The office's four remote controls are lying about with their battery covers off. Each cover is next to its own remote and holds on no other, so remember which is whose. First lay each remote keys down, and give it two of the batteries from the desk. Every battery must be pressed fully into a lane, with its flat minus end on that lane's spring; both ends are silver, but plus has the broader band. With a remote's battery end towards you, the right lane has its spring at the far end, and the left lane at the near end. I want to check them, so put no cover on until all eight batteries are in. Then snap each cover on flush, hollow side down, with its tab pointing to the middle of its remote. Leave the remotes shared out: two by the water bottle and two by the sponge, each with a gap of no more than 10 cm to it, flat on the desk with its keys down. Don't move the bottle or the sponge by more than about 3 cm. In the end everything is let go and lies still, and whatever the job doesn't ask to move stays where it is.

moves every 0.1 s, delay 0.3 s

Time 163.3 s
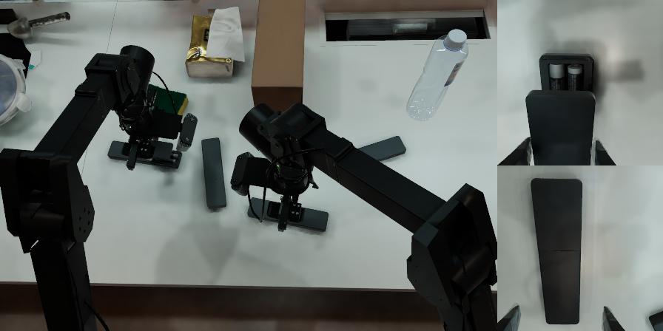C564 R507698326503600501524498597054 L440705362504600498481498402037

hold
hold
hold
hold
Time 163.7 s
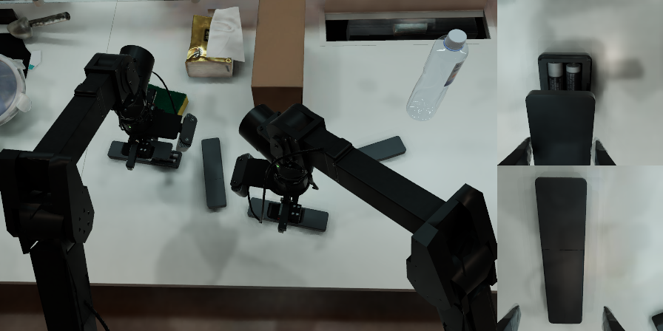C564 R507698325503600500524499597054 L440704362503600497481498402037

R498514499 L506502500500499500490
R495528499 L512504498
R494536500 L510509498
R495535501 L504513499
R497525502 L501512501
R498518502 L499511501
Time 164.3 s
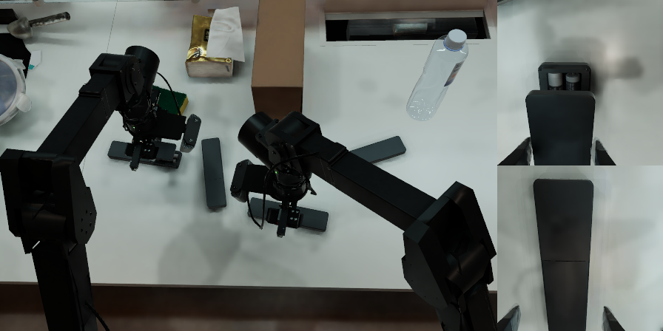C564 R506706324504600499524500597054 L444705361503600497480498402037

R498509502501500501474 L499509500
R499505501501500501474 L499507500
R500503499500500500484 L499505500
R500501498500500500491 L499505500
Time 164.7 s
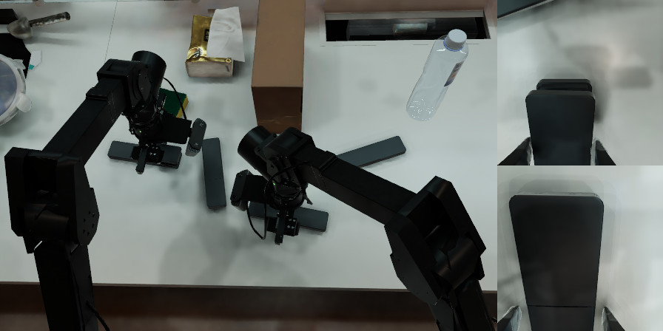C564 R506713325503600501524498597045 L444707361503600498480499402037

R505481500500504500491 L499505500
R510461501499508500491 L499505500
R534461509500530500490 L499503500
R555473518501551500490
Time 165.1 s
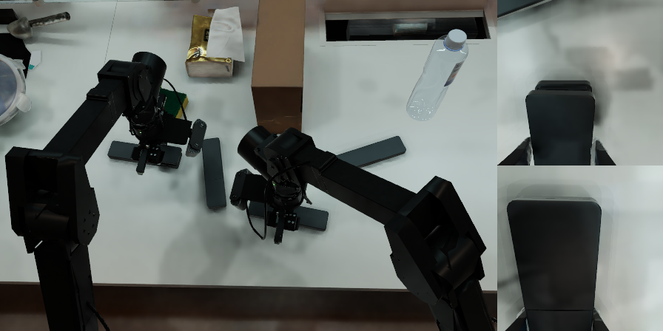C564 R506713325503600501525498597038 L444708361503600498480499402037

R570492523500564499490
R570499523500566499490
R566500522502565500490
R565500523502565500490
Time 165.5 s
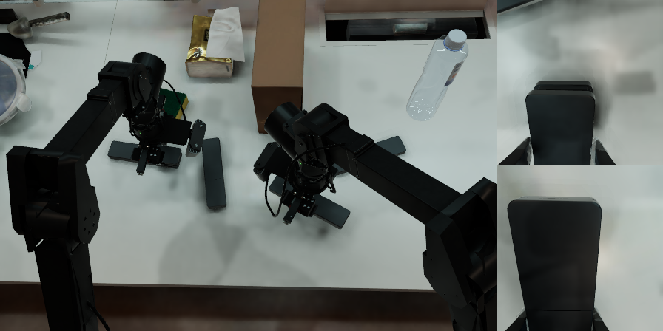C564 R521702329504600498570499571038 L444709361503600497481498402037

R565500523502565500490
R566500523502565499490
R565501522502565499490
R565503522502565499490
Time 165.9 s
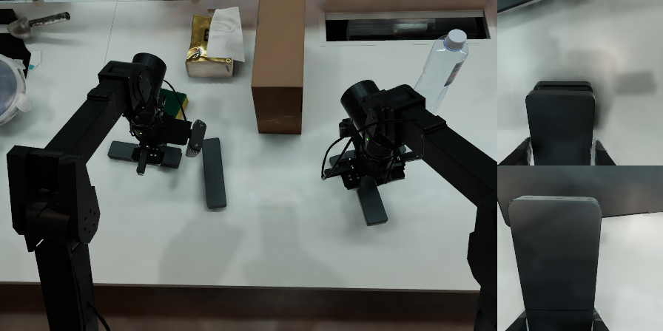C564 R545703339503600495600497497038 L444709361503600497481498402037

R547516517501548499490
R530530511501531500490
R511526505501513500490
R505517503501505500490
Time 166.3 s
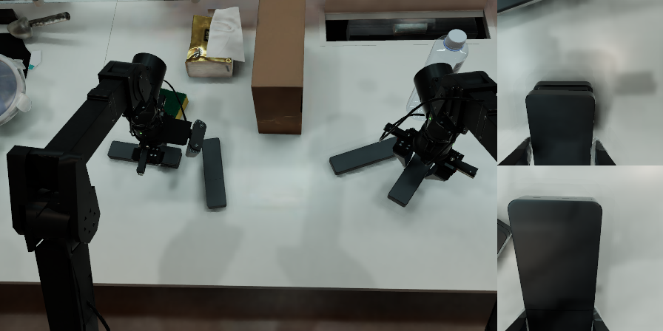C564 R569706347501600495569496428038 L444709361503600497481498402037

R502506503
R502503502
R502502500
R502502500
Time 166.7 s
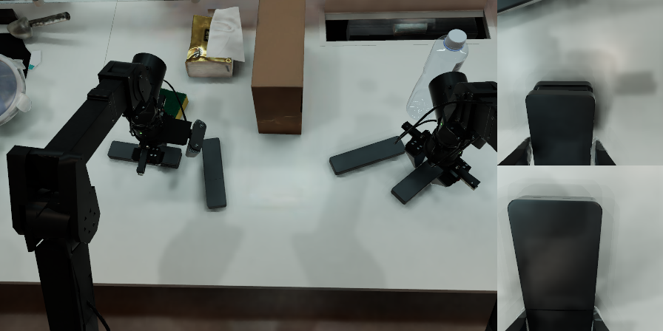C564 R571713349500600495562496421038 L444709361503600497481498402037

R502502500
R502502500
R502502500
R502502499
R502502499
R502501500
R501501500500500499517
R501501500500500499517 L500501500
R501484500500501499513 L500502500
R500467500 L500503500
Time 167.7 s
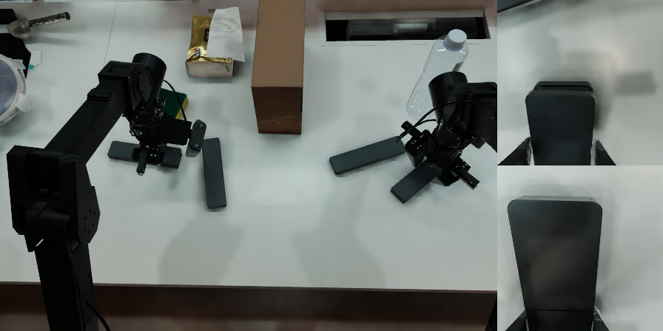C564 R571713349500600496561496421040 L444709361503600497481498402037

R500457485 L500504500
R500454470 L500504500
R500467465 L500503500500499500514
R500480468 L500502500500499500514
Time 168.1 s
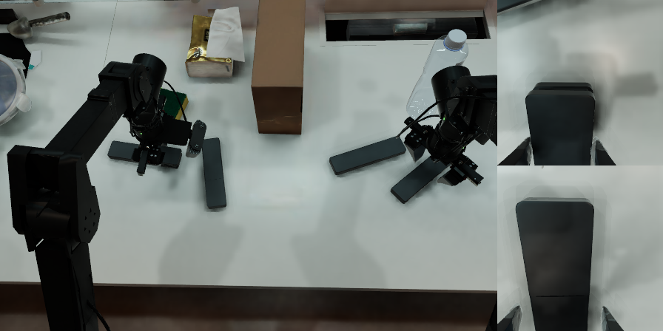C564 R572703346501600496561496420053 L444710361503600497481498402037

R500491482 L500501500500500500511
R499493494
R499495500 L500487500
R499496500 L500474500
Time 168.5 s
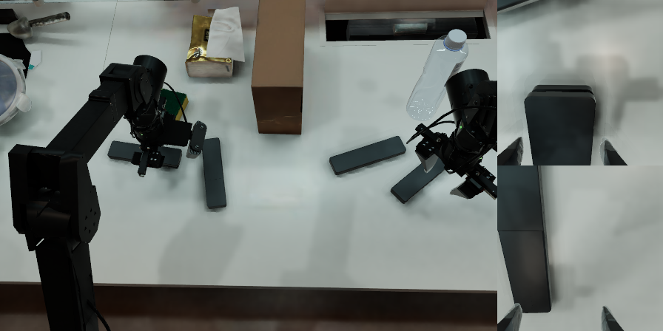C564 R572697337501600494560495420053 L444710361503600497482498402050

R499496500 L503480499500500500489
R499495500 L505493498500500500489
R499496500 L505505499500500500471
R499498500 L503509502500500500477
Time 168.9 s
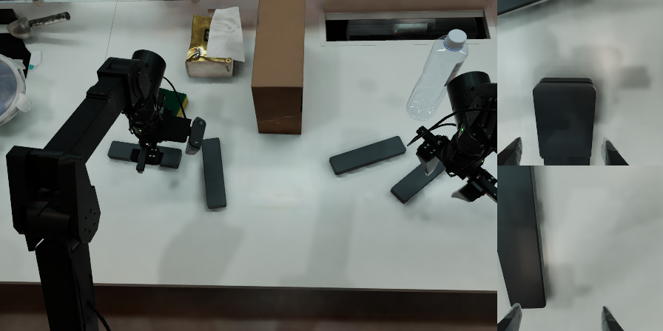C564 R572697337501600495560495420053 L444705362503600498482498402046

L501510500501500500487
L500511496
L500508495
L501507495
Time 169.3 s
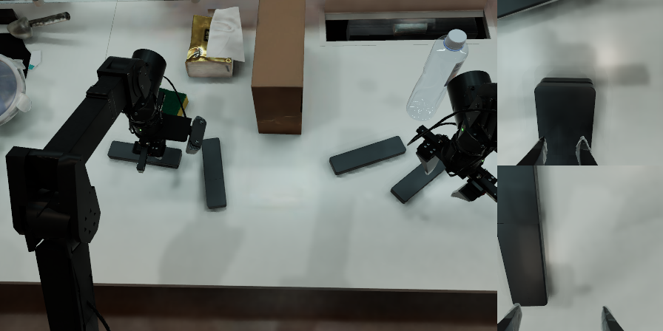C564 R572696337501600495561496421053 L444708361503600497482498402018

L501506496
L501508497
L501508496
L502507496
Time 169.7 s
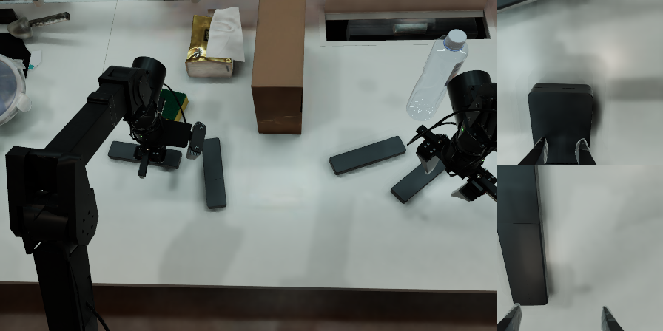C564 R572696337501600496561496421053 L444710361503600500483500401018

L501507496
L501507496
L501507496
L501507496
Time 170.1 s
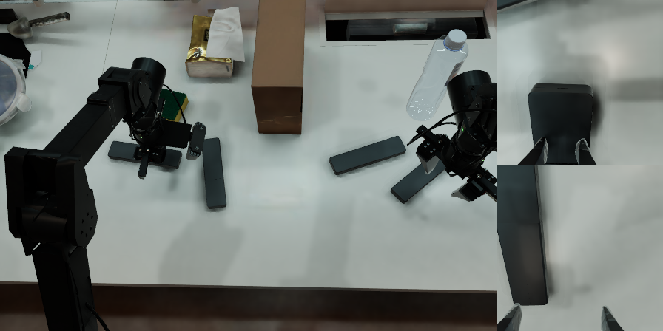C564 R572696337501600496561496421053 L444710361504600500483501401018

L501507496
L501507496
L501490496
L501474495
L499463481498500500537
L497459469499500500537
L497468466499501500524
L497480470499501500506
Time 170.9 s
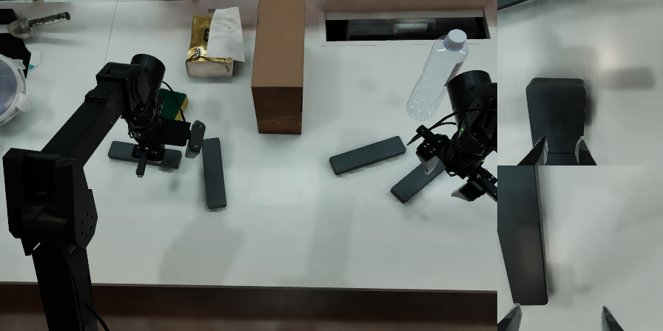C564 R572696337501600496561496421053 L443704359503600498483499401030

L498491482
L500495493
L501498499
L501498500
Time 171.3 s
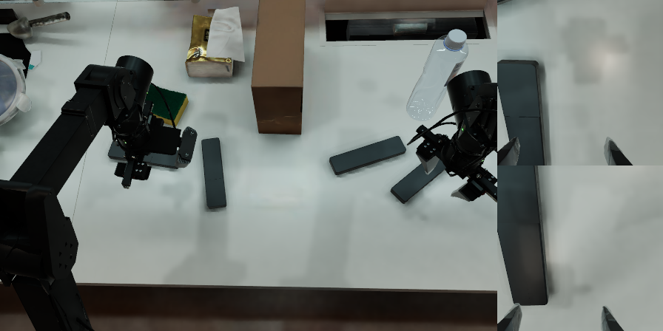C564 R572696337501600496561496421053 L442695348503600497483497402054

L501498500
L501498500
L501498500
hold
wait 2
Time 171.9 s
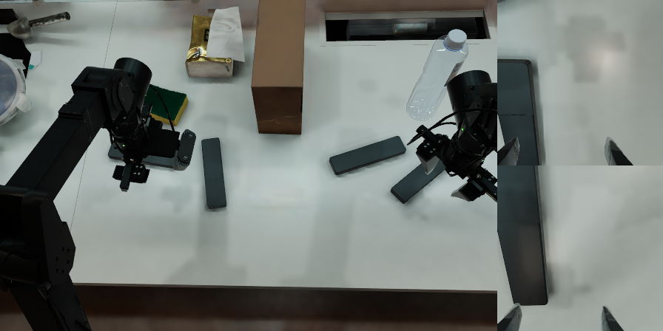C564 R572696337501600496561496421053 L442695348503600497483498402054

hold
hold
hold
hold
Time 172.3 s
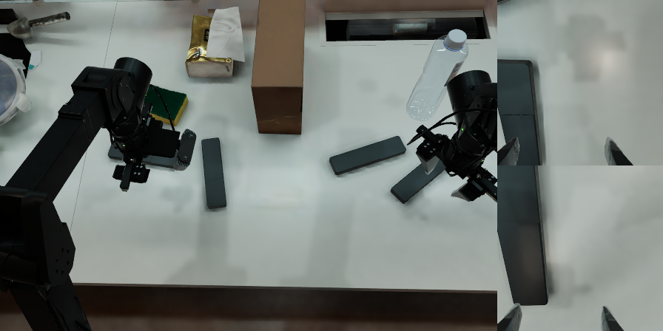C564 R572696337501600496561496421053 L442695348503600497483498402054

hold
hold
hold
hold
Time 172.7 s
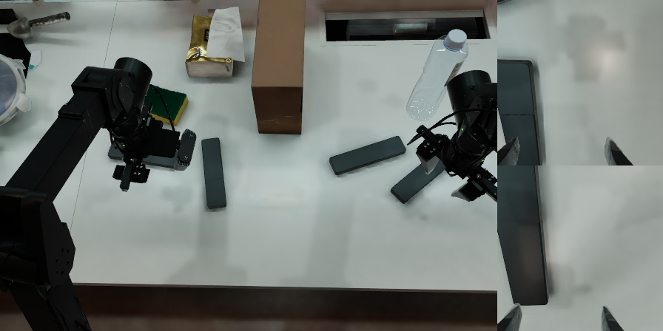C564 R572696337501600496561496421053 L442695348503600497483498402054

hold
hold
hold
hold
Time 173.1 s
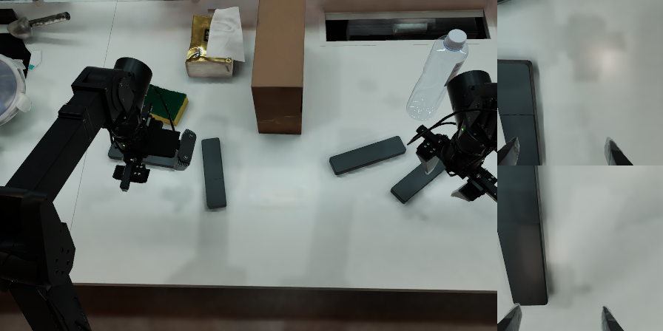C564 R572696337501600496561496421053 L442695348503600497482498402054

done
